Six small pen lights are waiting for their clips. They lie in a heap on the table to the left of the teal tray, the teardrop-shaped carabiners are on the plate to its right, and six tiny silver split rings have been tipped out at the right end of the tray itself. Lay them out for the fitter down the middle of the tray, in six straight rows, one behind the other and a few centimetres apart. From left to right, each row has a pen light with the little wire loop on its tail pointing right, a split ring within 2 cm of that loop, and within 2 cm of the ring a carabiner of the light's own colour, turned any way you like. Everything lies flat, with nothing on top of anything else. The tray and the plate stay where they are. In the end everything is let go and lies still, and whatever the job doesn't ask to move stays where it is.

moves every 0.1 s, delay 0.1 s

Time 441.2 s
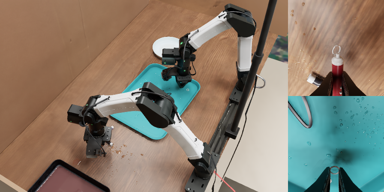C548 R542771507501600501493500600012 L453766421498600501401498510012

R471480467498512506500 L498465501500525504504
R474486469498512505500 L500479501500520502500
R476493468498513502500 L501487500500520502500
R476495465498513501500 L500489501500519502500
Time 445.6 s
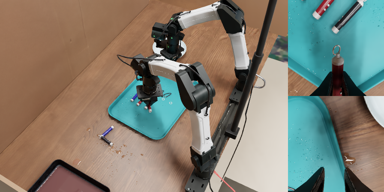C548 R532763536500600501577499564027 L505757465497600504599502513012

R497490547500508503500 L527505514499516499500
R497491535500506503500 L520505510499512499500
R497491534500505503500 L517507508498512499500
R497490538501506503500 L516509509498513499500
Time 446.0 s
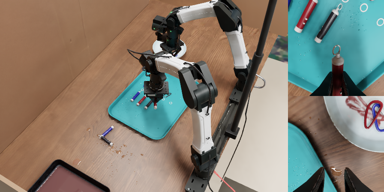C548 R533763547500600501583499556027 L512757470497600504600503499012

R498490547501508503500 L520510512497516498500
R501490551501510503500 L518511512497519498500
R500491548501510503500 L514511511497519499500
R500491541501509503500 L511509508498517499500
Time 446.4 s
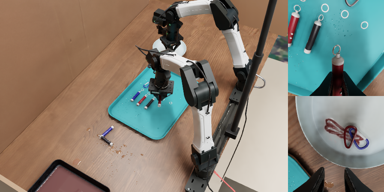C548 R534763561500600501589500546027 L518758473498600503598502480012

R500497530500510502500 L508515506498518499500
R500501521500510502500 L505521503498518499500
R500503516500510502500 L504525501497517499500
R499500513500508502500 L505524495496513498500
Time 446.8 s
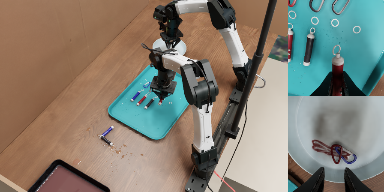C548 R535766567501600500593499538027 L519760477497600505593505464012

R500499510500507502500 L507525490494512497500
R499499509501507502500 L507524488494511497500
R500500508501506502500 L506523488494510497500
R502502506500506502500 L506523488494510497500
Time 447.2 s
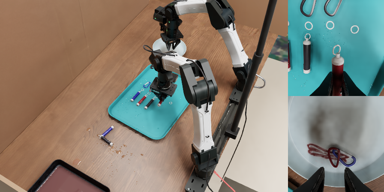C548 R535767568501600500594499533027 L519763476498600504588504454012

R504505504499505501500 L506523488494509497500
R506507502498505499500 L506523487494509497500
R506505502498505500500 L506521488494507497500
R505503503499504500500 L505518490495504497500
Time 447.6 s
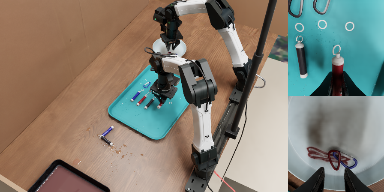C548 R535769567502600499595499530027 L520765475499600502584502446012

R504501503499503500500 L505516491496502498500
R503499504 L505515491496501498500
R503499504 L505515491495501498500
R503499504 L505513492496501498500
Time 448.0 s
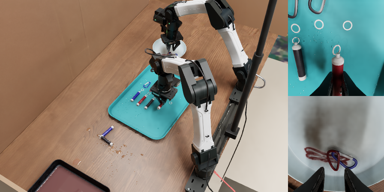C548 R535769567502600499596498529027 L520766474499600502583502445012

R503499504 L504512493496500498500
R501499503 L503507496
L501503498
hold
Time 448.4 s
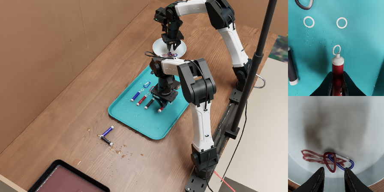C548 R536769568502600499596498527027 L521769473500600498583499444012

R498498501
R498498501
R498498501
R499498501
R499498501
R499498501
R499498501
R499498501
R499498501
R499498501
R499498501
R499498501
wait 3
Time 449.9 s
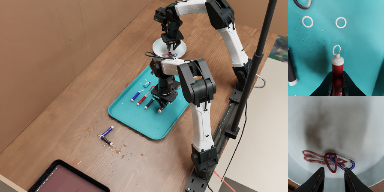C548 R536769569501600499596499527027 L521769472500600498583498444012

hold
L501507500
L502512500
L502514500
R502503500500500501494 L502513500
R503506500500501501494 L501511501
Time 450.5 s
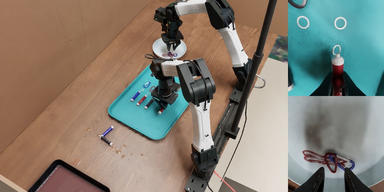C548 R536769569501600499596499527024 L521773472501600498583498444012

R505508498500501500492 L501510501
R508510496499501498494 L501508501
R508512494 L501505501
R507513495 L501503501
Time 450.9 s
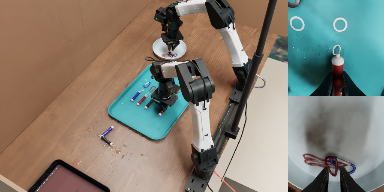C548 R535770570500600500596501527016 L521775472501600498583498444012

R507514494 L501502501
R508512494498500498500 L501501501
R508511494498501498500
R508510494498501497500
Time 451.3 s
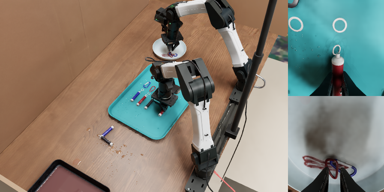C548 R535771570499600500596501527016 L522775472501600498583498444012

R508509494498500497500
R507509494498500498500
R506508495
R503504497
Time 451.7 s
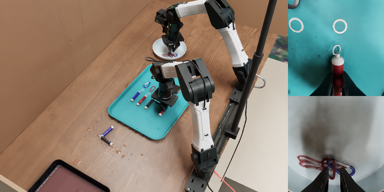C548 R537773569501600499596500526016 L522775472501600498583498444012

hold
hold
hold
R500503500 L500500500501500500514
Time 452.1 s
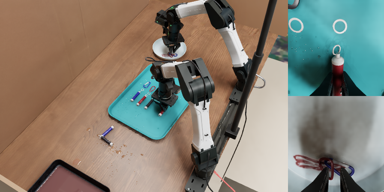C548 R537773568501600499596499526016 L522776472501600498583498444012

R500506500 L500500500501500500511
R501505499 L498486505503500501505
R501504499 L495471511505501502500
R501502499 L493461517508500503500
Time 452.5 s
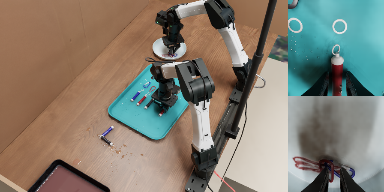C548 R537774568501600499596500526016 L522775471501600497583497444022

L490448518510492504500
L491439513509484503500
L480444505509477503506
L469453499509473503506
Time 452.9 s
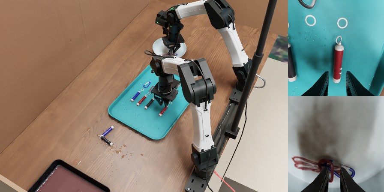C548 R537774568501600499596500526016 L521764473500600499588500453024

L460467490507473503500
L456475486506476503500
L456478486506479503500
L469478493506486503500
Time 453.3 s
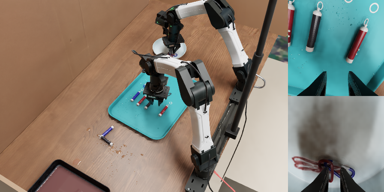C548 R537774568501600499596500526016 L509761467500600500597500478027

L468481492505487503500
L465484489504486502500
L457486485504484502500
L467488490503487502500
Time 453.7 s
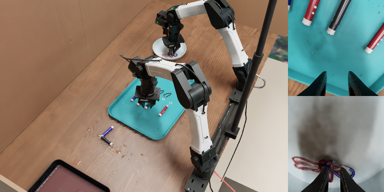C548 R537774568501600499596500526016 L499759463498600501600502493027

L469493489502488501500
L467497487501486500500
L459498483500483499500
L468496487501487500500
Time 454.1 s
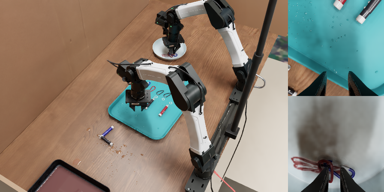C548 R537774568501600499596499526016 L489760458499600500600501507027

L468494488502487501500
L465492487502486501500
L458492484502484501500
L468493487502487501500
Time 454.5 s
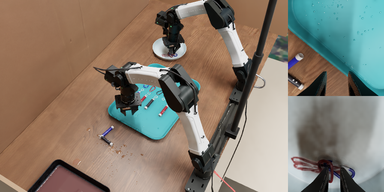C548 R537774568501600499596499526016 L479760453499600500598501521027

L469493487502487501500
L466492485502486501500
L459492483502483502500
L456493478502480501500
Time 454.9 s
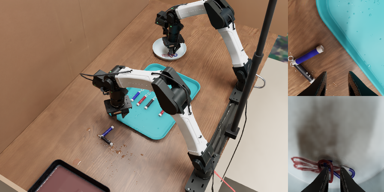C548 R537774568501600499596499526016 L469760447499600500594501535027

L458494479502480501500
L463494483502482501500
L471494487502479501500
L476493490502476501500
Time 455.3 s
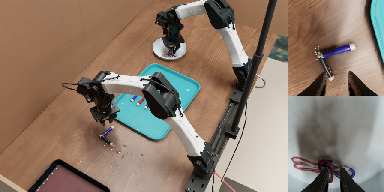C548 R537774568501600499596499526016 L458761441499600500585501553027

L484493494503460501500
L489493497503445501500
L493493498504433501500
L493493499504427501500
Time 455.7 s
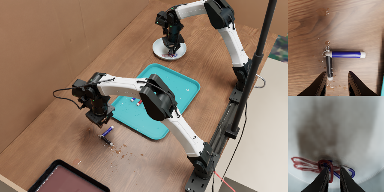C548 R537774568501600499596499526016 L456761440499600500554501584027

L494494498504424500500
L495494498504423500500
L495494498504422500500
L495494498504422500500
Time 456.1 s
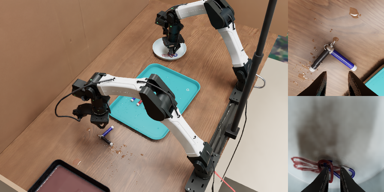C548 R537774568501600499596499526016 L455761440499600500484500599027

L496494498504434500500
L496494498503448500500
L497500498502458500500
L497505498502466500500
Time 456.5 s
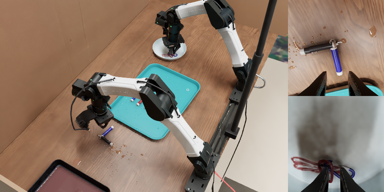C548 R537774568501600499596499526016 L455761440499600500433499575027

L498507497502474499500
L502510496501481498500
L503510495500485498500
L503510495500487497500
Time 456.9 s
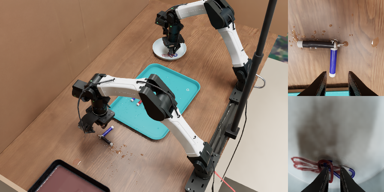C548 R537774568501600499596499526016 L456763440499600500419499559027

L503509495500488498500
L503510495500489498500
L504511495499489497500
L502506496500492498500
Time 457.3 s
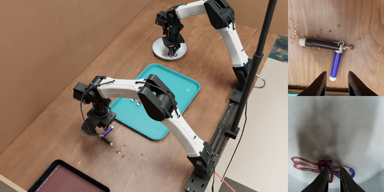C548 R537774568501600499596499526016 L457765439501600499413501550027

L500504496500494499500
L500503496500497499500
L499503497
L499503497
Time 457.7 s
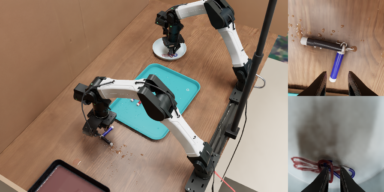C548 R537774568501600499596499526016 L457766439501600499412501547027

L499502497
L499502497
L499501497
L500501498
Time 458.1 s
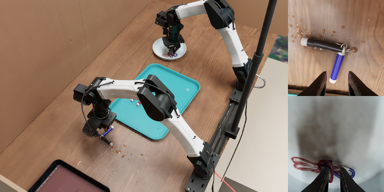C548 R537774568501600499596499526016 L457766439502600499411502546027

hold
hold
hold
R500500500500500500494
R500500500500500500494
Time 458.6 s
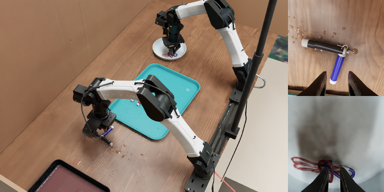C548 R537774568501600499596499526013 L457766439502600499411502546027

R500500500500500500492
R500500500500500500493
R500500500500500500495
hold
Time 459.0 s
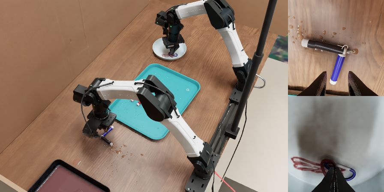C548 R537774568501600499596499526002 L457767439502600499411502546027

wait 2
R498495502501500501504
R496491503502500502500
R495487504503500503500
R494483505504500504500
R494483505503500504500
R494483505503500504500
R494483505503500504500
R494483505504500504500
R494483505504500504500
R494484505503500503500
R495485504503500503500
R495489504502500503500
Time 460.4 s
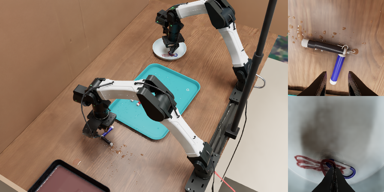C548 R537772569499600500596501526002 L457767439502600499411502546027

R496493503
R498496502
hold
hold
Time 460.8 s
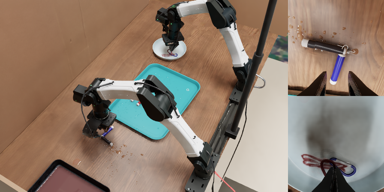C548 R536770570497600502596502526002 L457767439502600499411502546027

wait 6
R499486495501503501500 L502499505500507500500
R498473490502505502500 L504499511500514500500
R497473477502507503500 L505505513500520500500
R496482465501509502500 L506511515500523500500
R500498462499507499500 L505512512500519500500
